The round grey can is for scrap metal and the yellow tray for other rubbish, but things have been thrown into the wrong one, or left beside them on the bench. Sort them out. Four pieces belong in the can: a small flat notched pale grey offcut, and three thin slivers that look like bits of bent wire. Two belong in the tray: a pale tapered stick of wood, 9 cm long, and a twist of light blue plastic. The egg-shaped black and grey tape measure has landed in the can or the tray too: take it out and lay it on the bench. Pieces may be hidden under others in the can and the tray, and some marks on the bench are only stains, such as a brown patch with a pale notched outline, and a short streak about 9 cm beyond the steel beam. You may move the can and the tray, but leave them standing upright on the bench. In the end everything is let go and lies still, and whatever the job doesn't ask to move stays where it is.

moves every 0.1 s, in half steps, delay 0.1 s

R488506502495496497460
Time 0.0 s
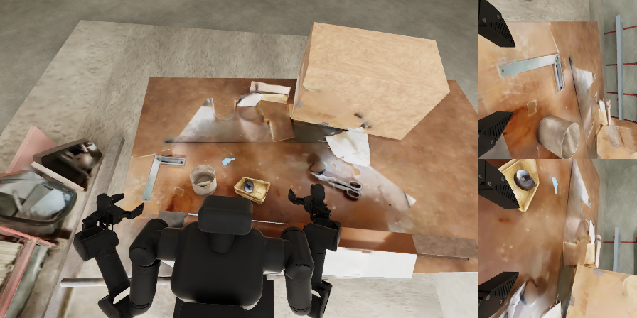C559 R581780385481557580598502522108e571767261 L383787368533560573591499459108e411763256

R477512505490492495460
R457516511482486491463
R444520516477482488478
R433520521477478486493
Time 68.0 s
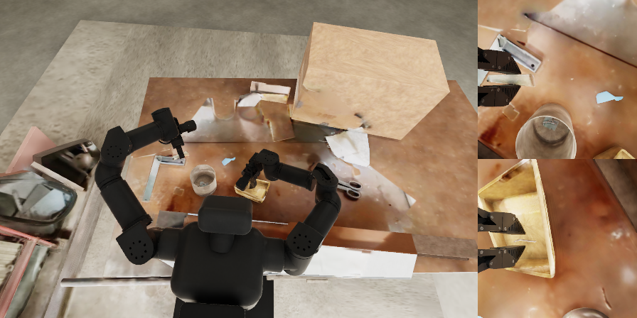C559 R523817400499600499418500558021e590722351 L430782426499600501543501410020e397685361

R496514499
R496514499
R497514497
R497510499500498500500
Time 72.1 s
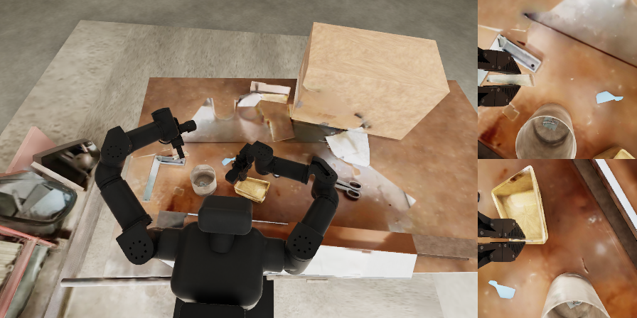C559 R506795401497600501419497558005e585716356 L430782426499600501543501410020e397685361

R453474502
R453474504503500503496
R441470506503502503496
R426464505504502505496
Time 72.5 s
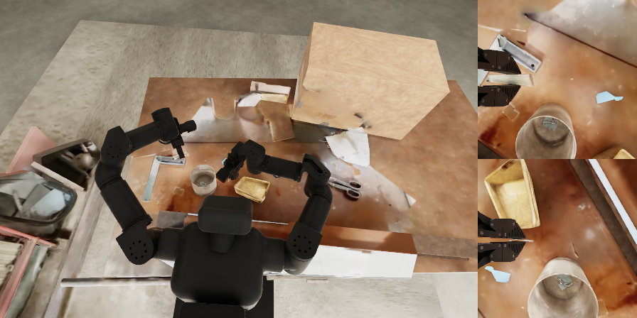C559 R497792401494600502420494559005e579716359 L430782426499600501543501410020e397685361

R451474505
R453476504
R441472506501502504496
R424464505504500507496
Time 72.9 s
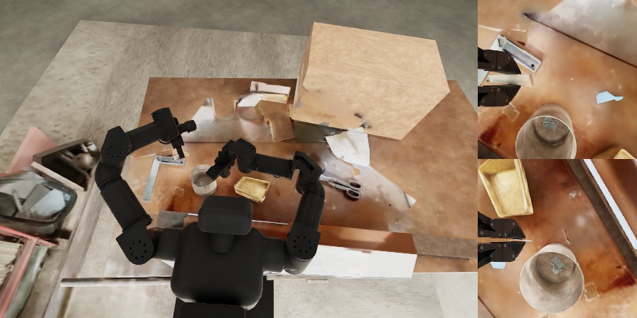C559 R486788401492600503421492560005e571716362 L430782426499600501543501410020e397685361

R453474504
R451482503503502503496
R437484507504504505496e451488509
R419482503504500507496e440488510
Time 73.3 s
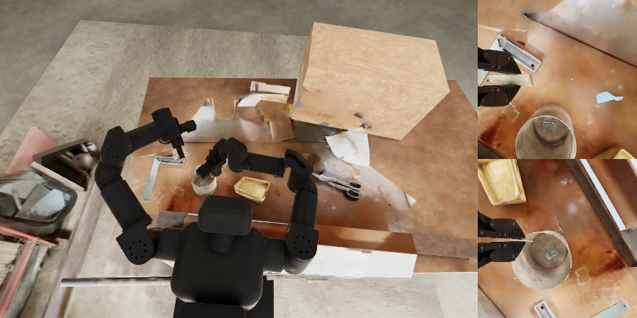C559 R472784402488599506422487561005e562715364 L430782426499600501543501410020e397685361

R455486504
R465516503
R462540506503502501496
R453554498
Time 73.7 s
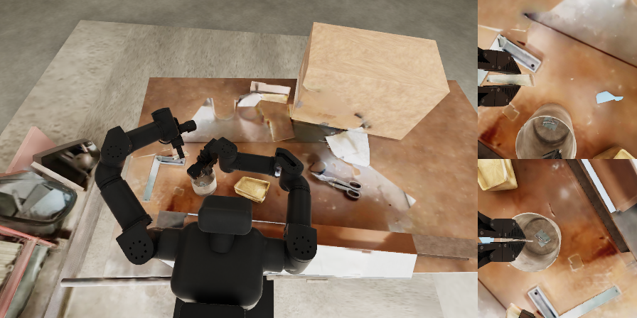C559 R463787403487599508423485562005e553716364 L430782426499600501543501410020e397685361

R472562496
R489568497
R499568498
R499546496
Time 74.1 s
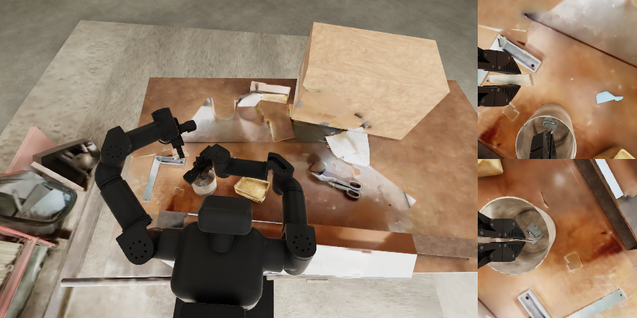C559 R460799403486599508423484562005e548721363 L430782426499600501543501410020e397685361

R499536498e495528491
R496534501e495528491
R497534497
R497524499
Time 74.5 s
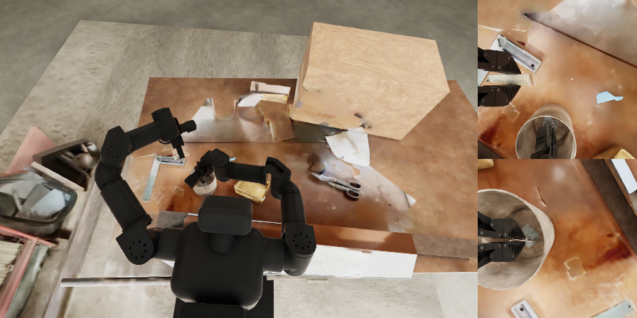C559 R460809403487599508423485562005e547727361 L430782426499600501543501410020e397685361

R500518500
R498514501
R496510501
R498510501
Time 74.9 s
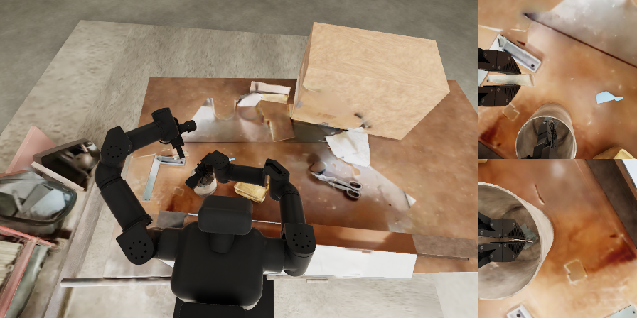C559 R460812403487599508423485562005e546729361 L430782426499600501543501410020e397685361

R498508501
R498508501
R498508501
hold
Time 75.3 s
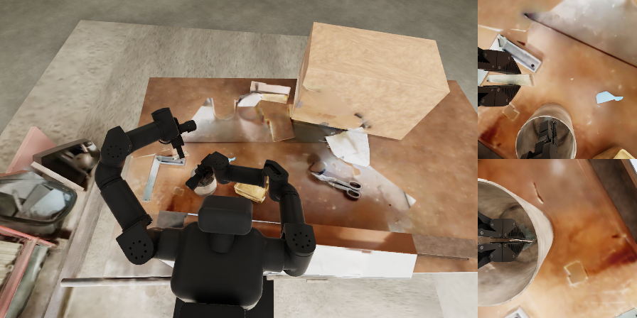C559 R460815403487599508423485562005e546730360 L430782426499600501543501410020e397685361

hold
R496494501
R496494501
R498494501
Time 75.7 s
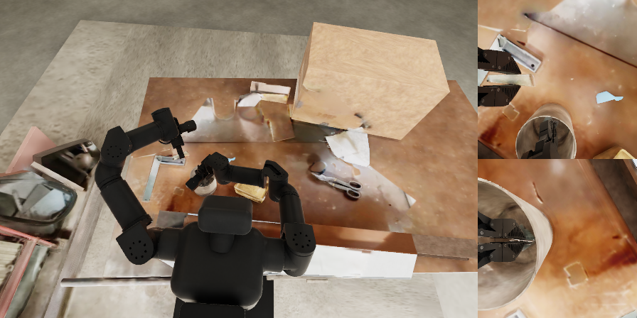C559 R460815402487599508423485562005e545730360 L430782426499600501543501410020e397685361

R499496503
hold
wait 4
R500498500500500500518
R500498500500500500518
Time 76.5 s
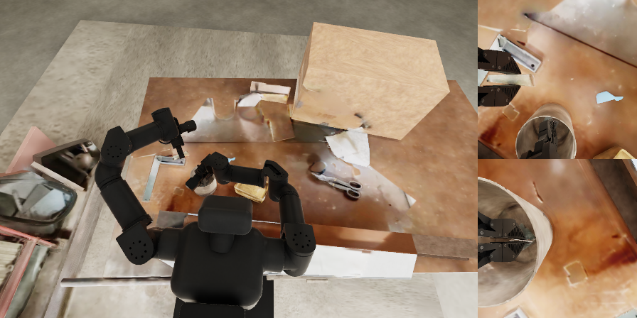C559 R459815403487599508423485562007e545730360 L430782426499600501543501410020e397685361

R500500500500500500514
R500500500500500500506
hold
hold
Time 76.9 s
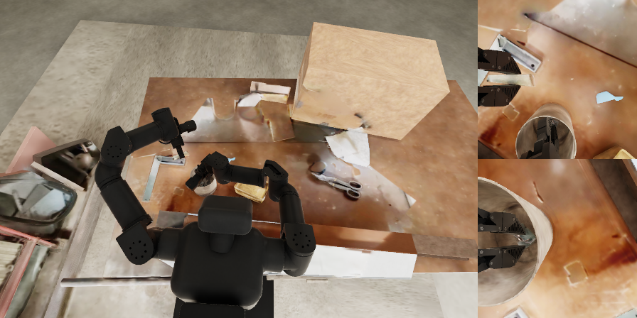C559 R459815403487599508423485562021e545730360 L430782426499600501543501410020e397685361

hold
R500480500
R500460500
R501426502
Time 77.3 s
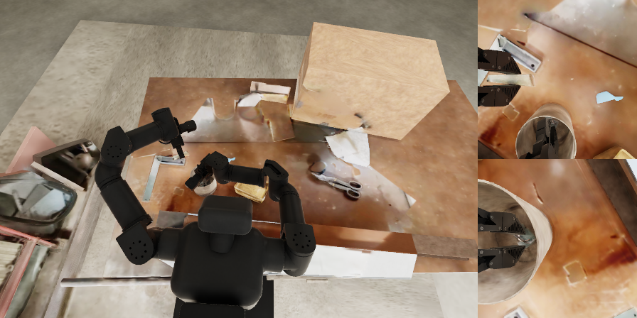C559 R459811402487599508422485561021e546727361 L430782426499600501543501410020e397685361

R503404503
R512390505
R524392503
R557410501500504500500e561470506
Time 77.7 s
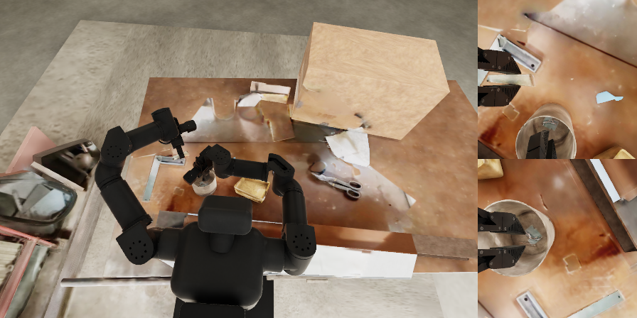C559 R462791402487599507423485562021e552721363 L430782426499600501543501410020e397685361

R579428498500506500500e578476501
R585462498497506499500
R578482494
R575496493499504498500
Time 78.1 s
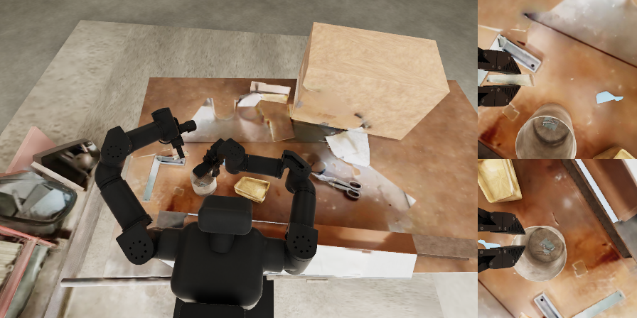C559 R475782401488599507424486564021e564717363 L430782426499600501543501410020e397685361

R577498492499506498500
R577502492497504499500
R577504492497504497500
R547504496e538484488
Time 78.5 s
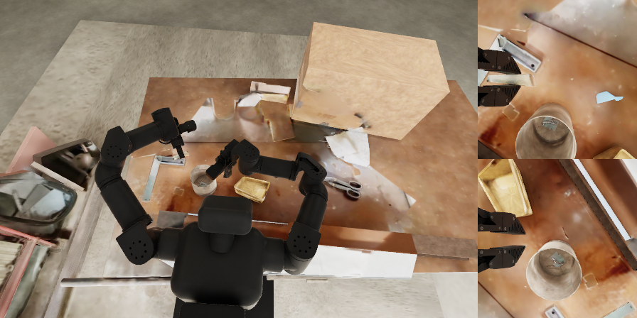C559 R492782400490599506426488566021e577715359 L430782426499600501543501410020e397685361

R544502494e538484486
R563500495499504498500
R580504494497506499500
R547504496
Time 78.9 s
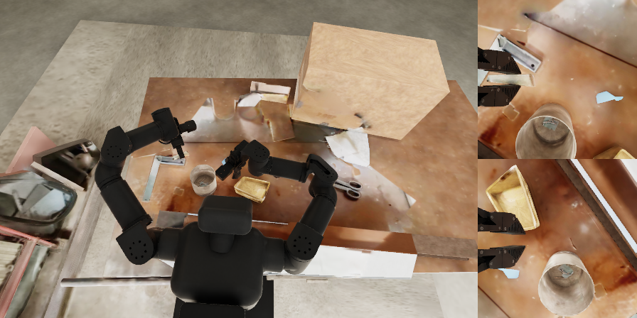C559 R501782399491599505427490568021e585714356 L430782426499600501543501410020e397685361

R549504495499504498500
R560504491
R579504492497504497500
R548504493
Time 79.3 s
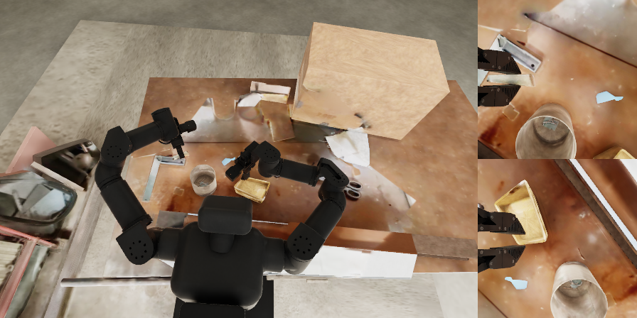C559 R513782397492600505428491569021e594713351 L430782426499600501543501410020e397685361

R546502494497504499500
R560502491e542484468
R580504494499506498500e549482457
R549502497
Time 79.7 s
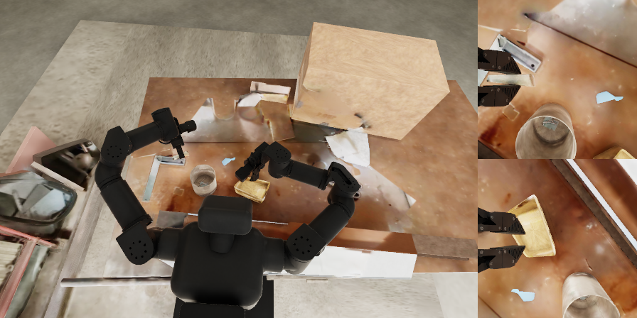C559 R524783396493600504429492570021e601711345 L430782426499600501543501410020e397685361

R546502494
R560502491497502499500
R580504494497506497500
R549502497
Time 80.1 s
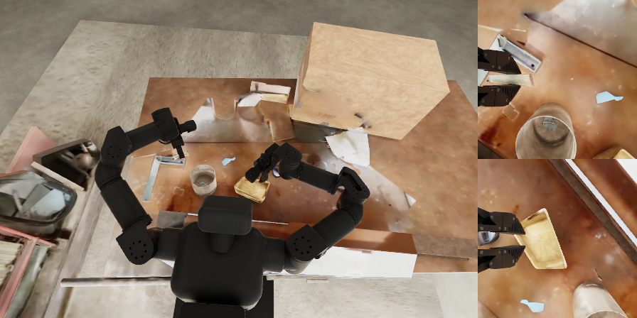C559 R537783395495600503431494572021e608709338 L430782426499600501543501410020e397685361

R549502497499504498500
R563502493497504499500
R579504492497506499500
R551504496
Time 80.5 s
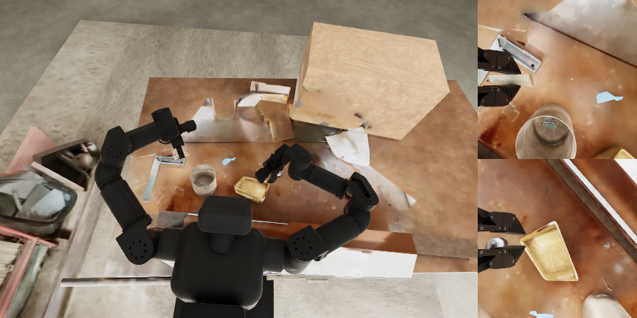C559 R548783394496600502432495573021e613708331 L430782426499600501543501410020e397685361

R549504497499504498500
R561504493499504498500
R580504494497506497500
R549502497
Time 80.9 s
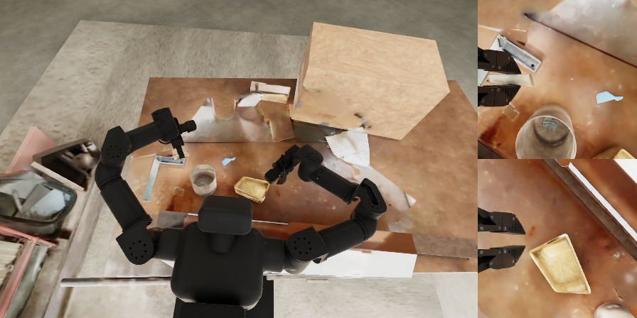C559 R559783392497600501433497575021e617707325 L430782426499600501543501410020e397685361

R551502494499506498500
R562502491
R573504494497506499500
R549504497
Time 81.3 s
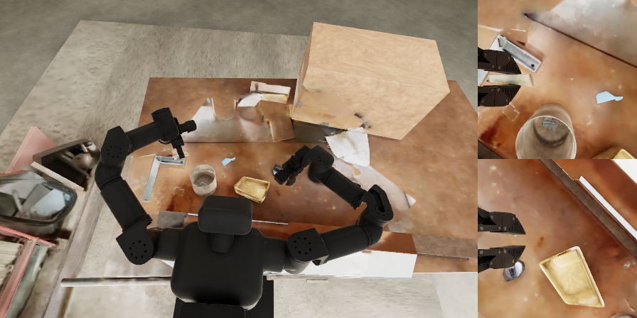C559 R569784391498600501435498576021e620706320 L430782426499600501543501410020e397685361

R541502496
R538502494499502498500
R541502496
R532502496
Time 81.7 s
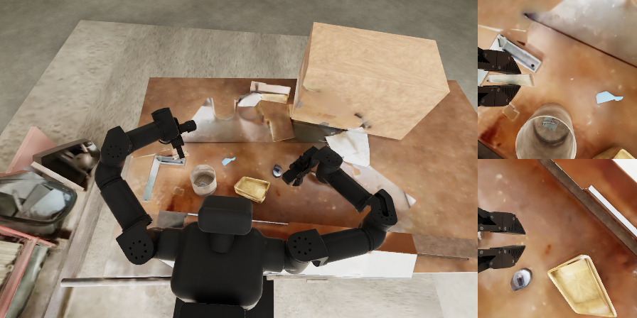C559 R577784391499600500436499577021e621706316 L430782426499600501543501410020e397685361

R529502497500504500500
R523502499
R518502498
R516502497
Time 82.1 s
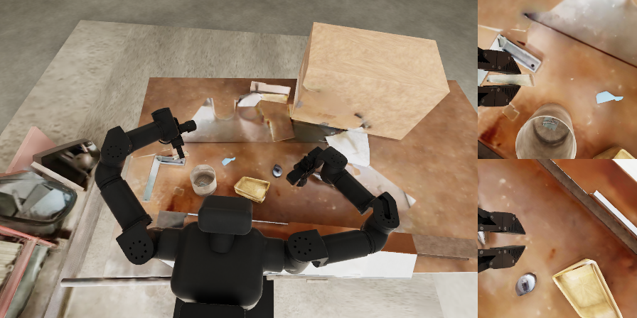C559 R581784390499600500437499577021e622705314 L430782426499600501543501410020e397685361

R516502497497502499500
R516502497
R512502498
R506500500
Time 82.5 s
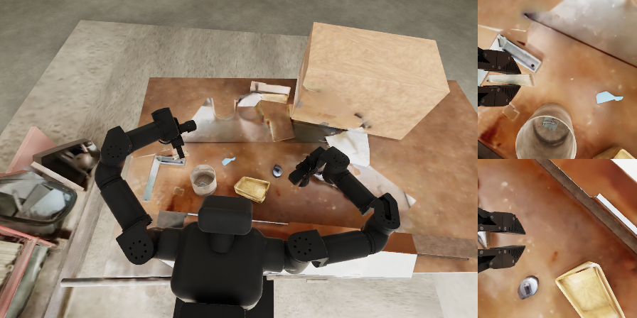C559 R584784390499600499437500578021e622705313 L430782426499600501543501410020e397685361

R506500498
hold
hold
hold
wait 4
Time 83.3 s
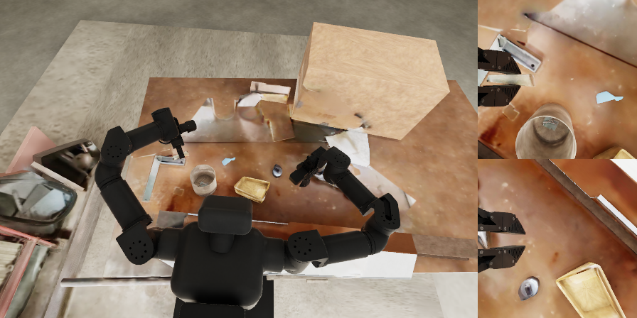C559 R584784390499600499437500578021e622705313 L430782426499600501543501410020e397685361

hold
L505500503502500499490e500500500
L524500509504498499490e510500505
L552500513505498496490e525500513
L581498518509500495490e538498520
L600498519511500494490e547500523
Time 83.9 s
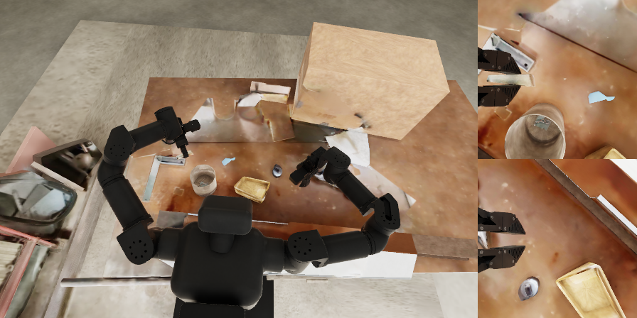C559 R585784390499600499437500578021e622705313 L437782428501600504544503410020e400685363

L621498512511500494490e558502526
L635500501509500495490e569504526
L647502487506500494490e575506526
L653502473505500494490e579508523
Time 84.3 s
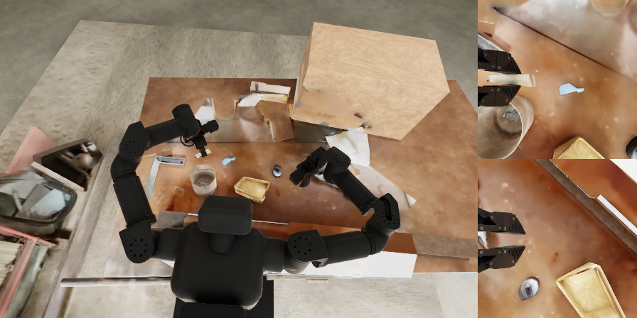C559 R585784390499600499437500578021e622705313 L462782429505599511545508411020e413685368

L652500458503502495490e579510519
L652500444e580512515
L641498430499502496490e576514509
L630496421496504495490e571514505
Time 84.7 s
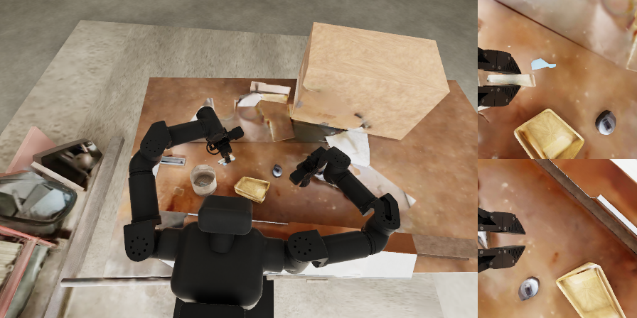C559 R585784390499600499437500578021e622705313 L497782417508599513545508411020e431687372

L612494423495506497490e564514503
L595494424494506500490e561514500
L579494431495506497490e549512497
L555494449496504499490e533508498
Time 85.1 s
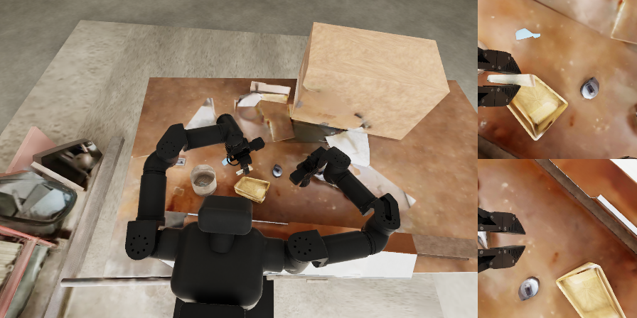C559 R585784390499600499437500578021e622705313 L515781403509599509542505409020e442689372

L533496471e520506498
L513498489e508504499
hold
hold
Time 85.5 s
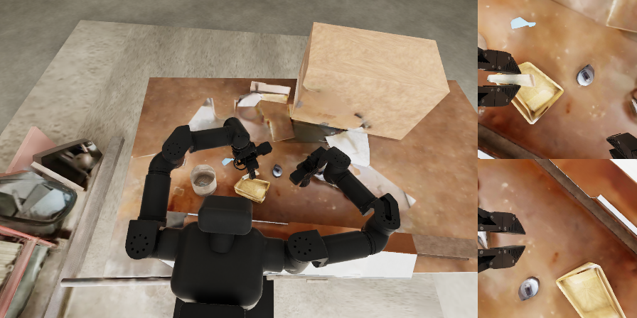C559 R585784390499600499437500578021e622705313 L521780398509599508540503409020e446691372

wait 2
L501516502e497514503
L502556508e498548507
L504606507499502498490e501588508
L505640496e501614504
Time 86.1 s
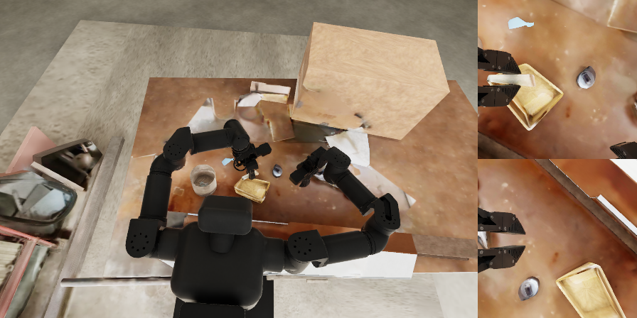C559 R585784390499600499437500578021e622705313 L521787401509599510540505409020e446697372

L503648482e503622495
L501630477496498499490e503606489
L501588477496498499490e503570489
L504536486e502530493
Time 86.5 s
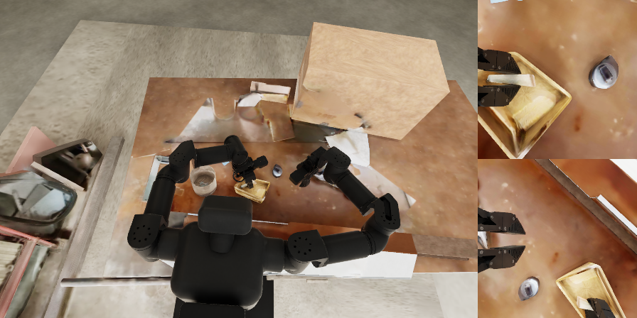C559 R585784390499600499437500578021e622705313 L520816399509599509540504408020e447718372

L507506496
L504498501
hold
hold
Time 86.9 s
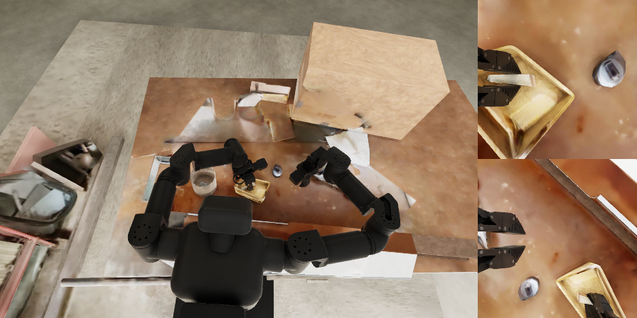C559 R585784390499600499437500578021e622705313 L520816398509599508540504409020e447720371

hold
hold
L502500499500500500514
L502498499500500500509
L502498499500500500507
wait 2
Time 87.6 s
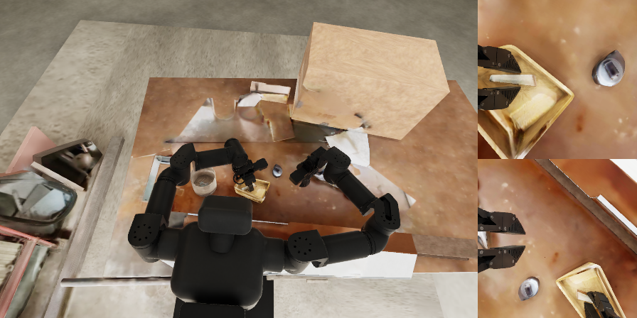C559 R585784390499600499437500578021e622705313 L521816398510599508540504409027e447720371

hold
L500480500e497486503
L501440502e492454509
L498406507e489428512
L493418513e490436509
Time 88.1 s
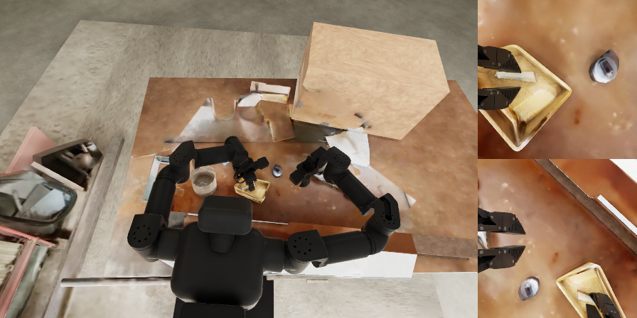C559 R585784390499600499437500578021e622705313 L522806397510599507540502409027e447715372

L493462511e493468504
L493494504
L494502502
L496500501
